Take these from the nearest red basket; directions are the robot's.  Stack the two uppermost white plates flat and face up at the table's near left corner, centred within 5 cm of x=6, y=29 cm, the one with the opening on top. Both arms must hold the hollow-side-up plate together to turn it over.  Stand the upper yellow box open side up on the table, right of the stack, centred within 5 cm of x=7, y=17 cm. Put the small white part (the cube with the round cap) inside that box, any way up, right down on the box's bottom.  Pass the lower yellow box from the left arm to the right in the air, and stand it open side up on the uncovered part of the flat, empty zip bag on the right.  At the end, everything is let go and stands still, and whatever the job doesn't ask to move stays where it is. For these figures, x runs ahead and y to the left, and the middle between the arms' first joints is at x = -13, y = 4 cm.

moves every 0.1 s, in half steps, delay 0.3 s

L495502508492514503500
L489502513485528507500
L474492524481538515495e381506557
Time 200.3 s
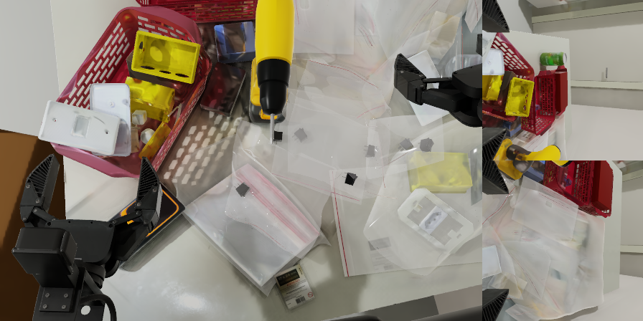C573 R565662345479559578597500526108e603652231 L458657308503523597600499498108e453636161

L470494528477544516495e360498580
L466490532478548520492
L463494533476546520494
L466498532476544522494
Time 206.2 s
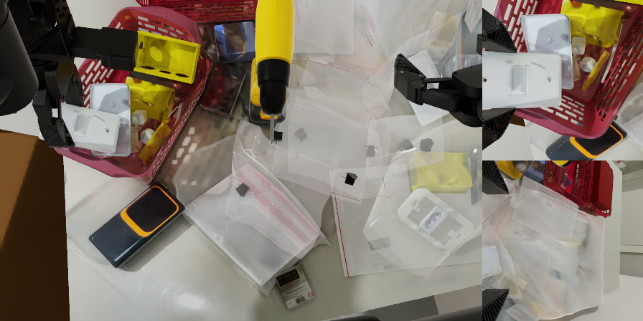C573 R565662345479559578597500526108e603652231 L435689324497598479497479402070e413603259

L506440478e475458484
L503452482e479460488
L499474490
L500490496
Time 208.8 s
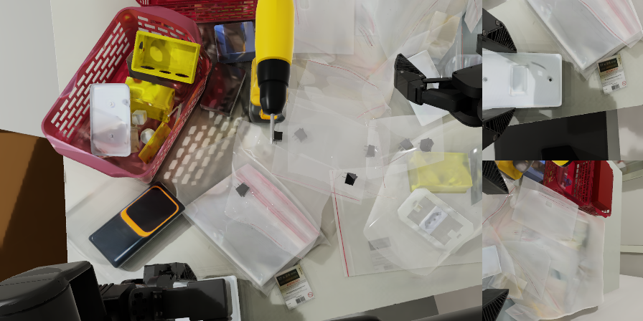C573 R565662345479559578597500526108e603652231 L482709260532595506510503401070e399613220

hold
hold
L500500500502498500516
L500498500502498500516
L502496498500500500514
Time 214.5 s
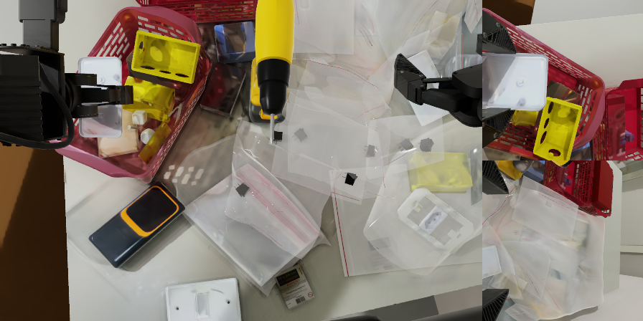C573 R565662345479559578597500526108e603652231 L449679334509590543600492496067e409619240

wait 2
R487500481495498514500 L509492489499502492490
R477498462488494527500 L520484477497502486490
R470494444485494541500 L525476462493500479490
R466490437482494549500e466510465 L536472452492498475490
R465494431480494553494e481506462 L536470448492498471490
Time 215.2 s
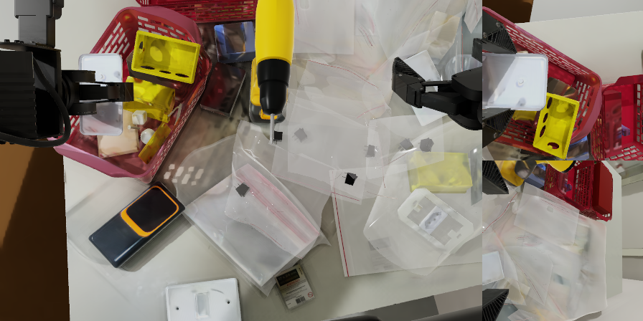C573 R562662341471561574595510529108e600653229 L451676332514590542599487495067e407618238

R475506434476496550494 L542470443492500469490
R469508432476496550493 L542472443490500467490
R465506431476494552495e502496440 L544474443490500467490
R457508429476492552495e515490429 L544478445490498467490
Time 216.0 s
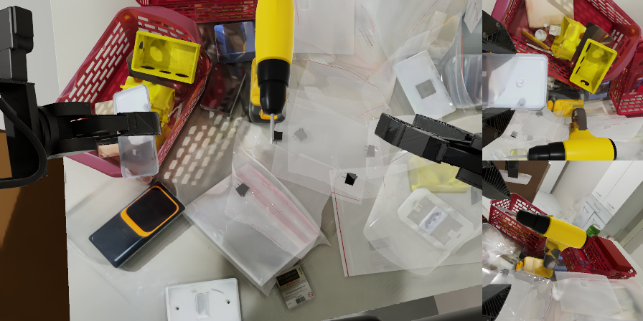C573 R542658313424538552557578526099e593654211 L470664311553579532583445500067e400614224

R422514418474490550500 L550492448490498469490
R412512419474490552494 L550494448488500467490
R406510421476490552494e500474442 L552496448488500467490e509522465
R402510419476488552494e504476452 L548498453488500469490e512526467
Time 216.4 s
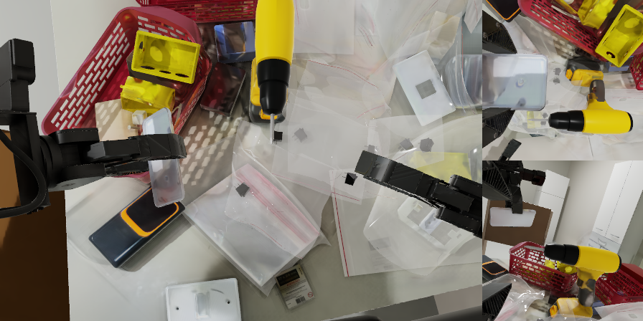C573 R530658300412517544527595517098e591651200 L480660303568568528570429503067e399613217

R402512415474486552500 L547496455490500469490
R419510430477490542500 L535498466494500477490
R434506447482494533500e501492488 L528500474495500484490
R464506471491496517500e510496497 L515500487497500492490
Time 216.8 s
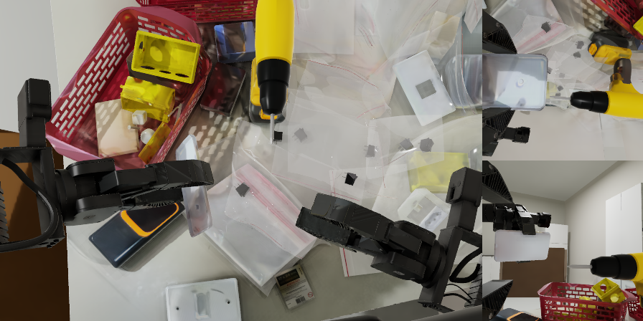C573 R510658283408485536484599501092e589647189 L491658292583550523550414509067e400617211

R485508483496496504500 L504502494
R500504498
hold
hold
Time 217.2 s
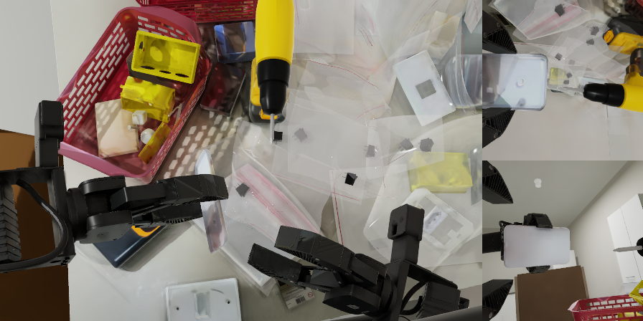C573 R502658277410474535470595493092e588646187 L494658289586545522544411511067e401619208

R482496505
R461490511500502502500
R453482517
R455484515e507508517
R461488515e517508519
R465494507
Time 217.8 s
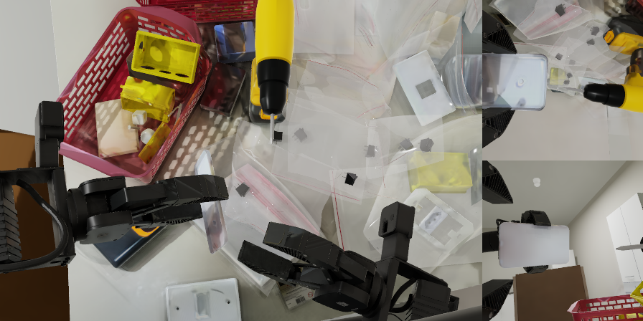C573 R496657278410474536470595493092e586647188 L494658289586545522544411511067e401619208

R480496505
R494498504e508500505
R498502502e510500501
R498504498
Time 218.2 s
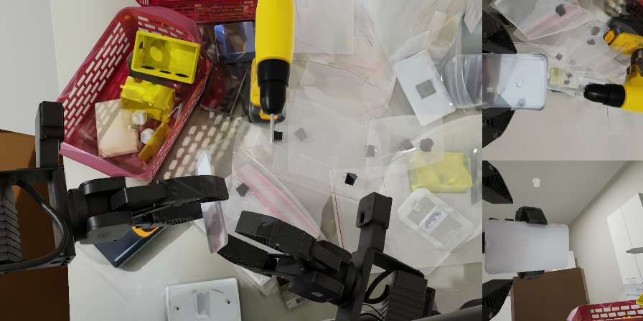C573 R490655281410474535470595493092e587648191 L494658289586545522544411511067e401619208

hold
hold
R500502500498500500460
R500502500500500500460
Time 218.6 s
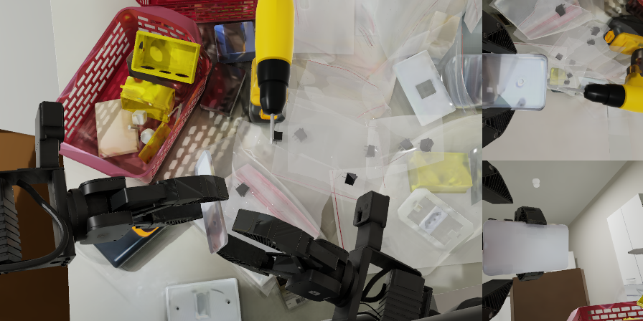C573 R490655281410474536470595493092e588648192 L494658289587545522544411511067e401619208

R500502500500500500463
R500498500500500500482
R500498500500500500482
R500498500500500500482
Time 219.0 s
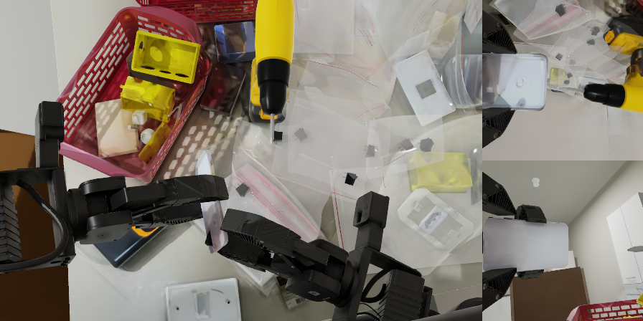C573 R490655281410474536470595493068e588648191 L494658289587545522544411511067e401619208

R500498500503500488490 L502498500503500488490
R500498500506500476490 L502496500506500476490
R500498498509500465490 L504492498507500462490
R500498498511500457490e554488498 L504490498509500455490
R502496500511500453490e566490509 L504490500510500451490
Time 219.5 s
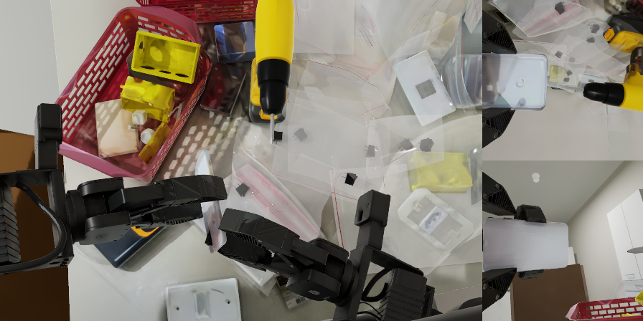C573 R490656281408481535478597494068e590648191 L494658289590538523537407510067e404622207

R502496496511500453490 L504488498510500451490
R500494500511500455490 L502486500509500455490
R500494502511500457490e530504528 L502486502509500457490e537536511
R502494502510500467490e537506537 L502486504509500465490e519518513
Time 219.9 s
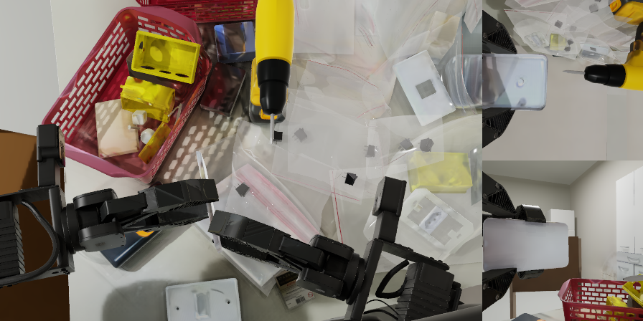C573 R490657281407510535510599500068e597647192 L495657289597505524505400503067e412633206

R502494500510500475490 L504490502506500472490
R500494502507500486490 L502492502503500484490
R500494502504500496490e507502511 L502492502500500494490
R500494500e507500509 L502492500
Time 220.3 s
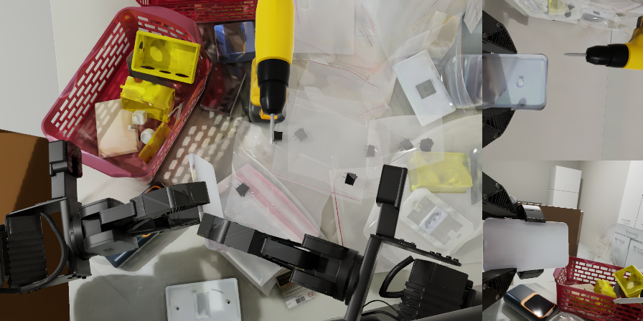C573 R490657281411529536533594505068e601647195 L495656289595482524482402498067e418639207

R500494500 L502494500
R498494500 L500494500
R498494500 L500494500
R500496498 L502494498
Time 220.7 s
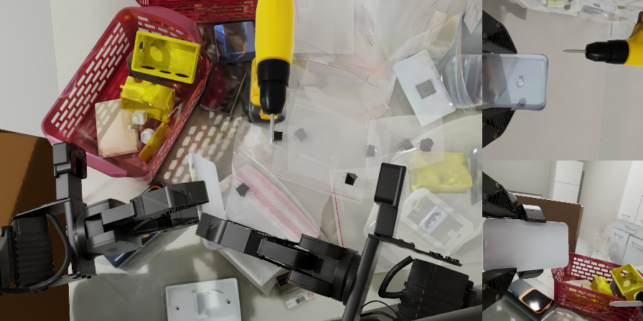C573 R490657281412532537536593506068e602647197 L495655289595478524478402497067e419640208

L502496498
hold
hold
hold
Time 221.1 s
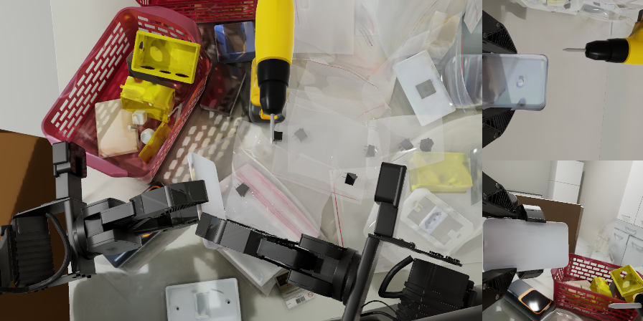C573 R490656281412531537536593507068e602647197 L495655289594478524478403497067e419640208

L500498500500500498526
L498498500500500498526
Re519500515 L496504502500500502522
Re523500520 L492508501500498504509e482484503
L462516495e468472500
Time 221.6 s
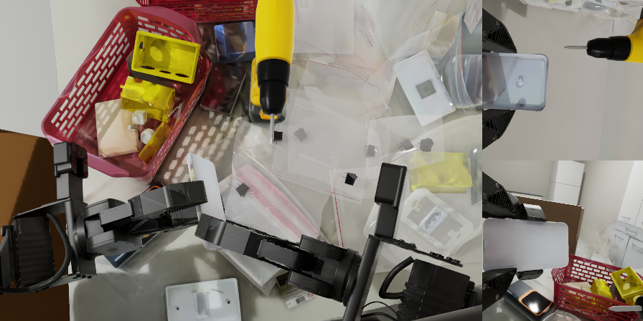C573 R490656281412531536536593508068e602647197 L495654289594476524476403497076e419640208

L437522487502500504500
L417528490504510524500
Re517500517 L410524491509518541500
R492504495509488493490e525506544 L417508506514522549500
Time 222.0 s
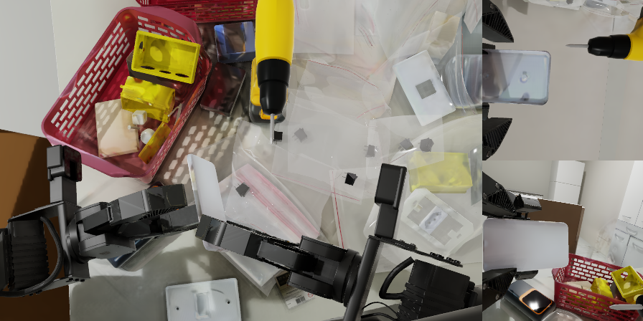C573 R490656281412531536536593508068e605647199 L491654287594475524475403497092e415636209

R485510487519476485490 L437504507514524551500e446420548
R479516488528466480490 L445498510514526551500e454420549
R477524486530462476490 L443504508514526553500
R477522490534460474490 L443504510516526551500
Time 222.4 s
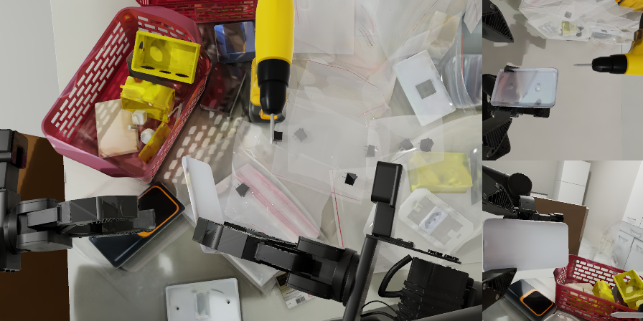C573 R488656279411533531539591517068e607648206 L474658285600503507504400493092e405624215

R475524488534460476490 L443502514516526551500
R475530488534460476490 L445506516516524551500
R473532486534460476490 L446508520516526549500e487442541
R471536484534460476490 L444514520514526549500e491442543
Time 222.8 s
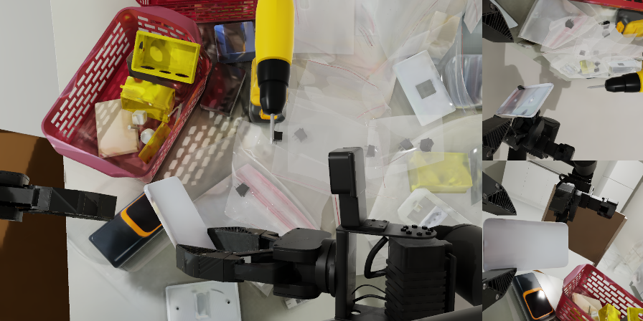C573 R483660275410542514543576548068e608650225 L463660285592539490536409481092e399611225

R469538484534460476490 L440518522516526551500
R467544480532458476490 L442522524516526551500
R468548478532458476490 L446524526514526551500
R466558475534460476490 L450528526514528549500
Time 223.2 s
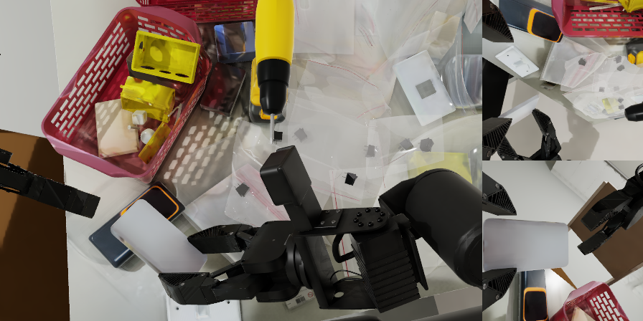C573 R479666271416554502538557573068e603650242 L454663287574565481558425467092e398603232

R466564473534460476490 L442530532514528551500
R466570467532458476490e443458590 L444530530514526551500
R466572467532458474490e437450592 L442528532514526551500
R468586474534458474490 L450520528513522543500
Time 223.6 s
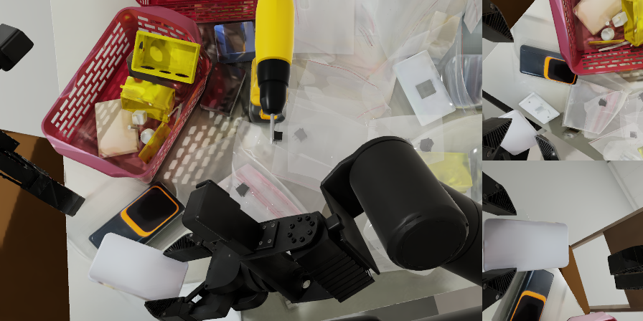C573 R472678265428569493518528594068e590646260 L442671292538589476572455447092e400594241

R464592471532460476490 L458518523509520535500
R469602480519476483490 L475506518507510519500
R471604490509490493490e463490507 L489500511504504506500
R492588501 L493498510
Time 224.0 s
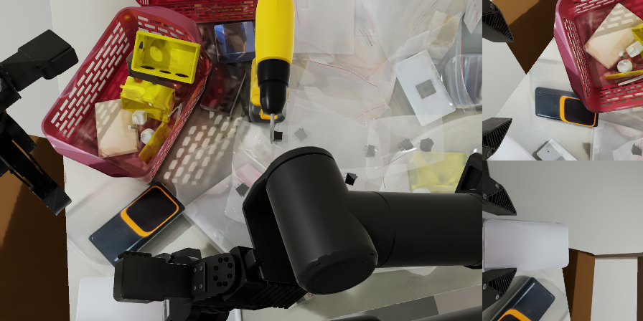C573 R464693258443582491492505600068e578639272 L432676296506598479572482433092e402587249

R504566502 L495498510
R504534504 L495498510e500482502
R506518504 L495498510e500482502
R502508504 L493496510
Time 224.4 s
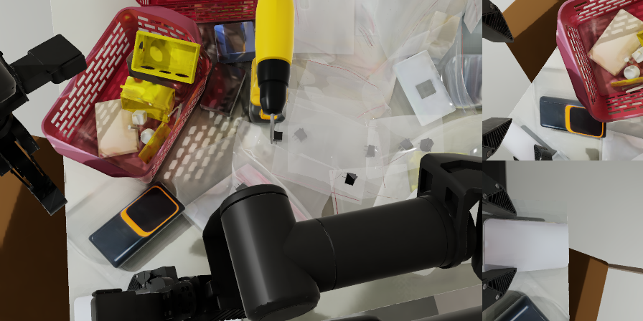C573 R460708257446584492487501599068e571638274 L432676296503598479571484432092e403584251

R504508504 L498500504
R504508504
R504508504
R504506504
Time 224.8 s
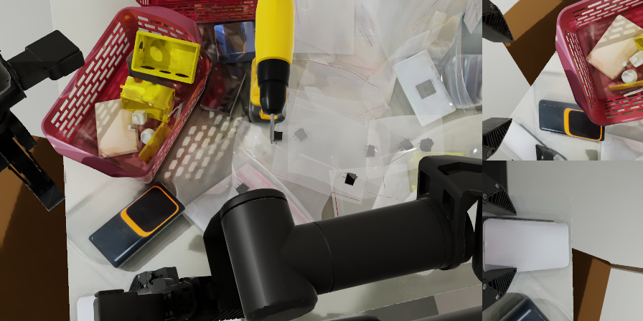C573 R460709257446584492487501599068e571638274 L431676297502598481571485431092e403583251

R504504504
R502502502
hold
hold
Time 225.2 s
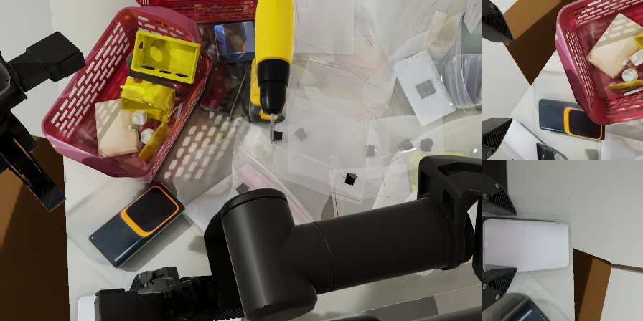C573 R460710257446584492488502599068e571638274 L431676297502598481571485431092e403583251

hold
R500500500500500500519
R500498500500500500519
R500496500500500500517
R500494502500500500507
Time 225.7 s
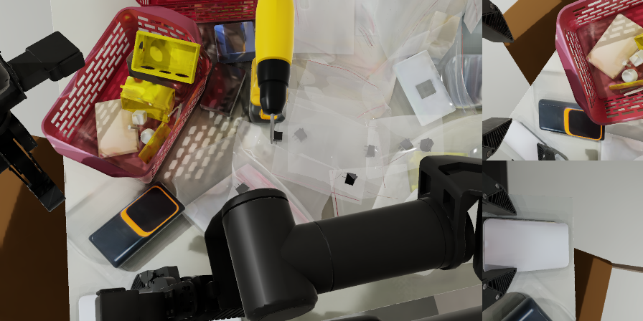C573 R460710257446584492488502599069e571638274 L431676297502598481571485431092e403583251

R504476502
R506458502
R504448500
R504448502
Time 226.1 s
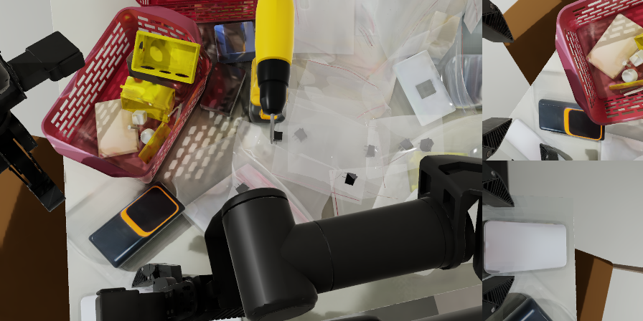C573 R462710257447585492488502599086e572637274 L431676297502598481571485431092e403583251

R500466500
R496480500
R496492496
R496492498
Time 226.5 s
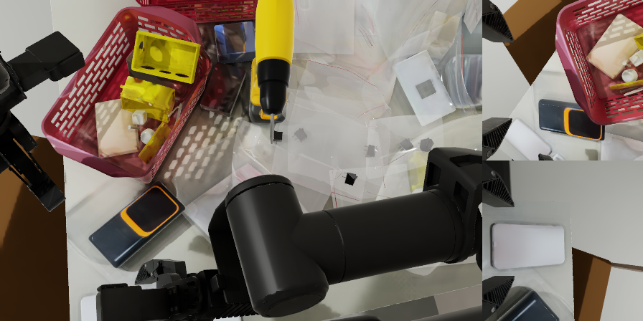C573 R463702258447584492488502599086e573637275 L431676297502598481571485431092e403583251

R496492498
R496492498
R496494498
R498496498
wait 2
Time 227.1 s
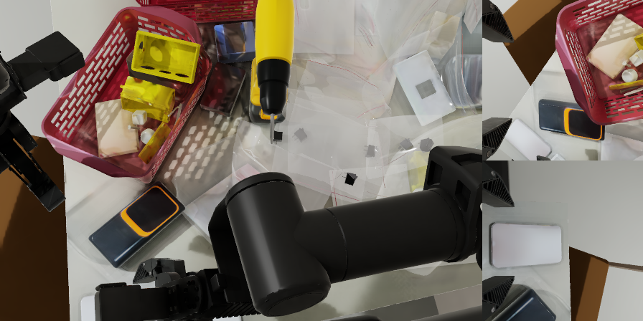C573 R463701258447584492488502599086e573637275 L431676297502598481571485431092e403583251

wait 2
R498496498498500502500e500502498
R491486491494504504500e502506494
R483472487487508509500e505514484
R475456482481512515500e510522475
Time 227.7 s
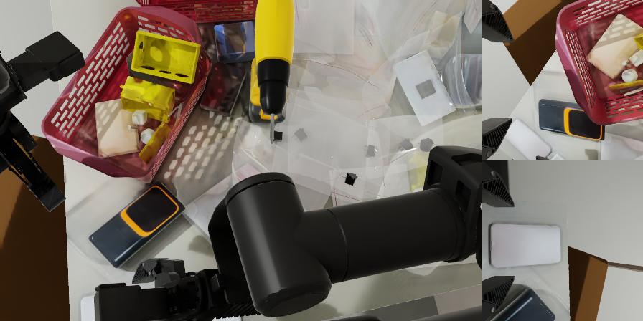C573 R462701258446584492488502599086e573637275 L431676297502598481571485431092e403583251

R471444482473516518500e514528467
R471434488468520520500e515532459
R472422498466524522500e520536451
R479416512464528525500e524538444
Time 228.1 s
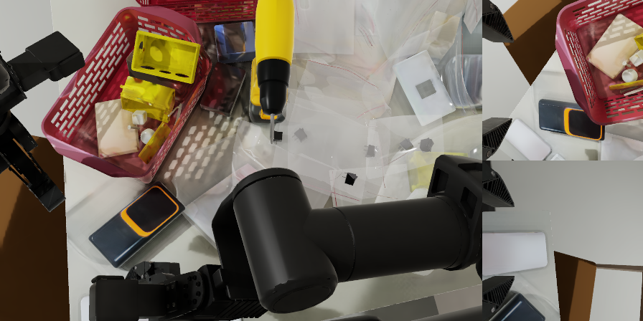C573 R459694255440579487493511599086e574640272 L431676297502598481571485431092e403583251

R492418529462534525500e531538434
R507422547462536525500e533538426
R521428564462540525500e534534420
R540438577462542523500e538530415
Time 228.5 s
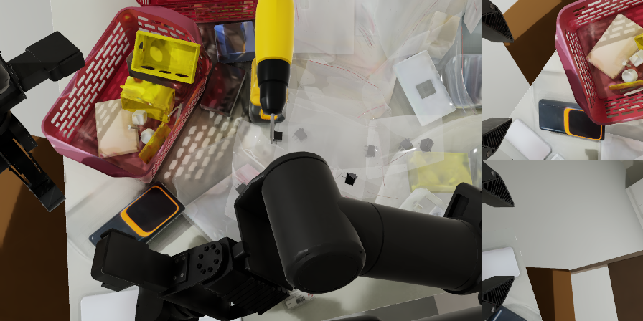C573 R453676256423562482508538592086e579647260 L431676297502598481571485431092e403583251

R562456587464544519500e541526411
R583472592469546518500e545520407
R602488592471546514500e547512401
R616502585471546510500e545506401
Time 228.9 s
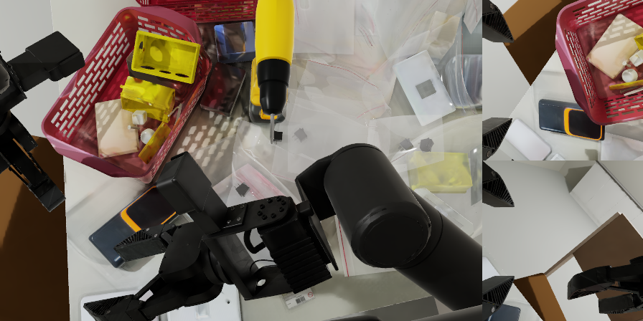C573 R460662270411544492523562575086e586653244 L431676297502598481571485431092e403583251

R629514578475546506500e545498401
R638524566480544503500e545490403
R641530552482540499500e543484407
R639530540484538497500e540478415
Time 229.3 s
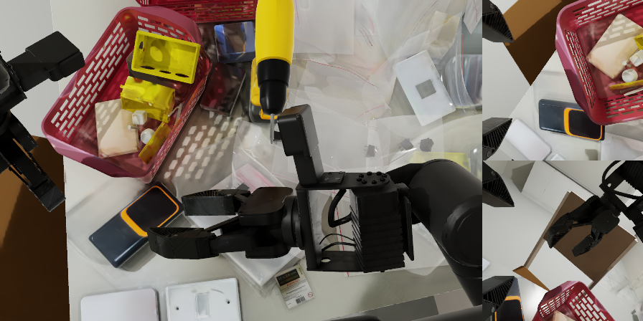C573 R481660287408536513537577552086e594654227 L431676297502598481571485431092e403583251

R634530528486534495500e538474421
R625528515489530491500e533472428
R612524508491526491500e529472438
R594520503493520491500e524474450
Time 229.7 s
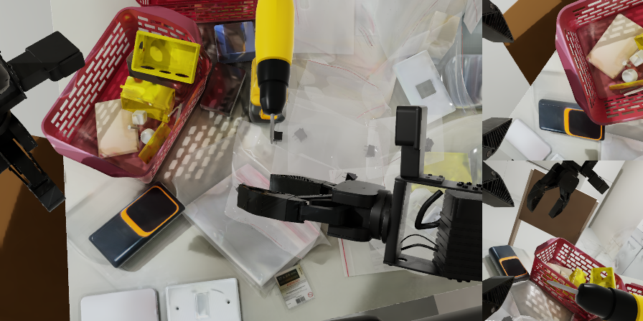C573 R505664295413539530548581535086e601652212 L431676297502598481571485431092e403583251

R576516498494516494500e519478461
R556510498496510494500e514482471
R532506496496506496500e509490485
R514504499e504496494
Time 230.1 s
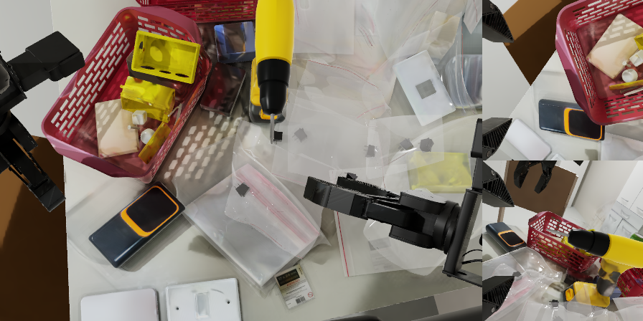C573 R525668297421545542557580521086e606647200 L431676297502598481571485431092e403583251

R504500498
hold
hold
hold
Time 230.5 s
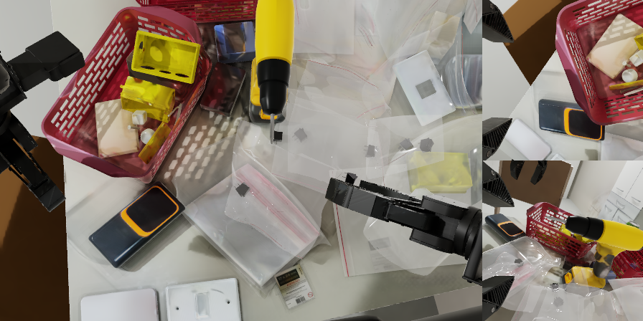C573 R531668297424548544559579518086e607645197 L431676297502598481571485431092e403583251

hold
L523508482506510496500
L547518463511520493500
L579530434513532485500
L594536421515538483500
L599538411515540483500e478514450
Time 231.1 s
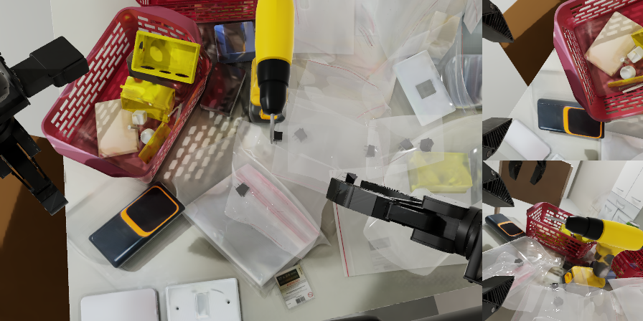C573 R531668296424548544559579518086e608645197 L435678294503599485566487426092e401584247

L601538411517542481500e483512457
L597540407515542483500
L597540405515542483500
L601542409513538485500
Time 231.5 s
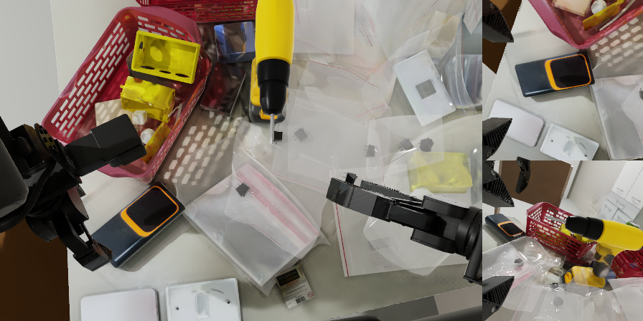C573 R531668296424548544559579518086e608645197 L451684282511599495546491411092e398588239

L603542409511534487500
L589538432505522490500
L572532449498510494500
L538518479
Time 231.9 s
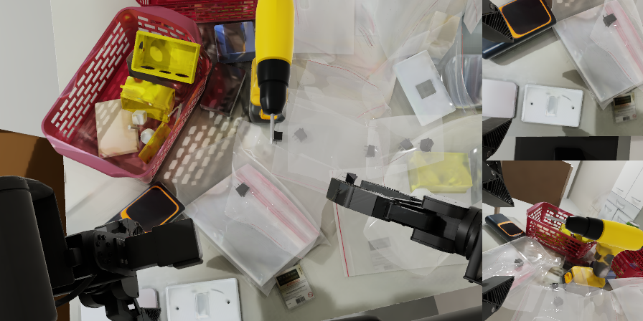C573 R531668296424548544559579518086e608645197 L471692267521598504519500402092e397592235

L515506491
hold
hold
hold
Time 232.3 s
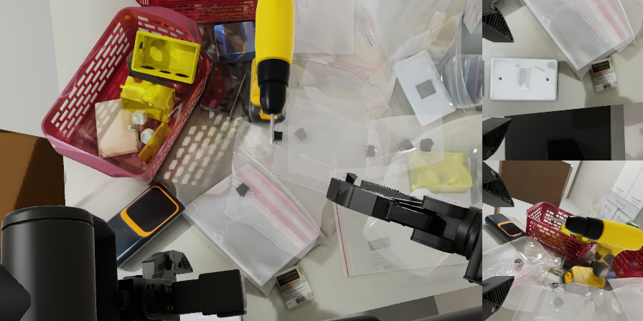C573 R531668296424548544559579518086e608645197 L482697259525597504513500401092e400600241

L508524501
L514548503
L516562499
L514562497
L512552495
L510542495
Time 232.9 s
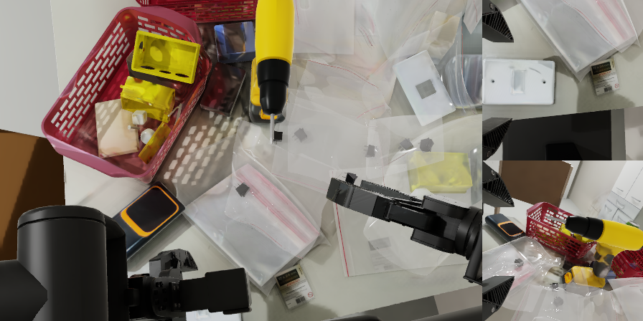C573 R531668296424548544559579518086e608645197 L484704260525597504512501401092e403603243

L506522496
L502508496
hold
hold
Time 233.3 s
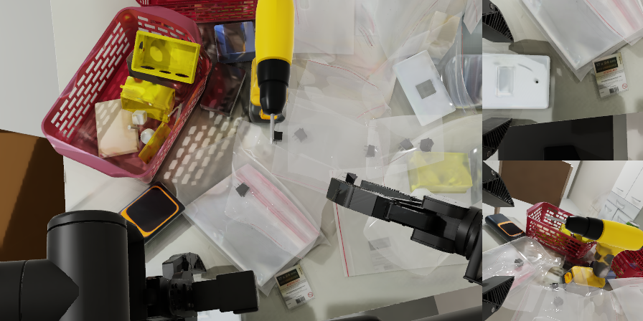C573 R531668296424548544559579518086e608645197 L486712260525597504512500401092e405607246

L500500498500500500460
L500500498500500502460
L500500498500500500466
L502500500500502500483
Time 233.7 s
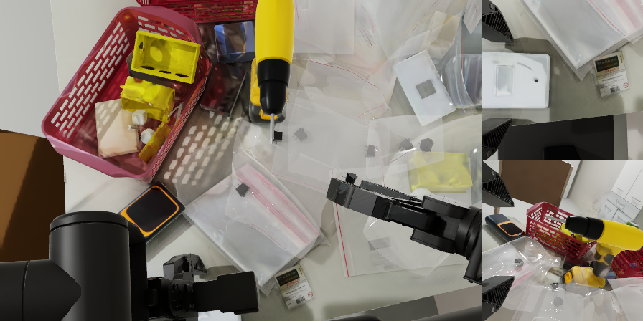C573 R531668296424548544559579518086e608645197 L486712260525597504513500401087e406608246

L498500498500500500483
L498500500500500500483
L486472499
L474444498
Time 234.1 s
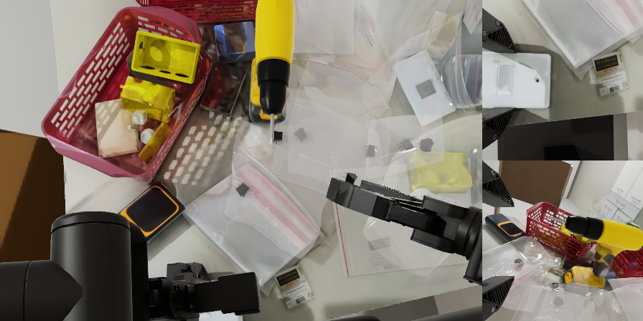C573 R531668296424548544559579518086e608645197 L486712260525597504512501401070e405608245

L438450497
L412470500
L392490490
L393496488
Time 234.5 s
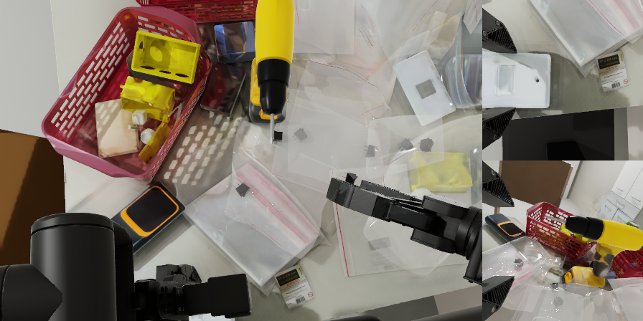C573 R531668296424548544559579518086e608645197 L481705259525597503511500401070e400602238

L405500487
L417500490
L454500497
L482502499
